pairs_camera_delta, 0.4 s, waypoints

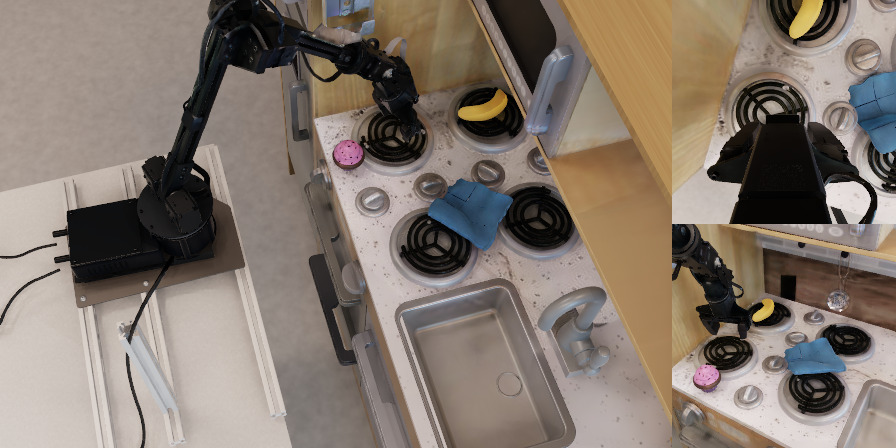R 97 -159 1310, 23 35 91, 56 72 -42, 48. Camera 1148, 0 -49 -87

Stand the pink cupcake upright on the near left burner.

position x=-77 y=+23 z=-6 rotation rx=-5.6 ry=-8.6 rz=+0.0 grip=+1
